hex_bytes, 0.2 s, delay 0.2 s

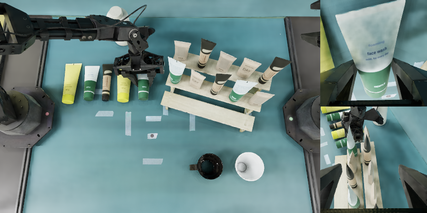R 257 374 258, -79 50 35, 41 0 91, 62. L -75 747 292, 10 94 -34, 99 -12 -3, 36. Camera 778, -3 96 27, 100 3 0

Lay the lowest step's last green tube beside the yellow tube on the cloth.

8008008008008008000008017FA8038067FF7FD979
